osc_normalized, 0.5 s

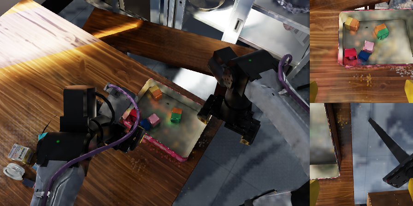R 229 -215 167, -14 3 -99, -78 -61 9, 92. L 330 33 203, 37 -54 -76, -81 -58 2, 92. Camera 70 39 812, 41 -15 -90, -33 -94 0

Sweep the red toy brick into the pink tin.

[0.001, 0.001, 0.002, -0.003, -0.008, 0.002, -1.00, 0.000, 0.000, 0.000, 0.000, 0.000, 0.000, -1.00]
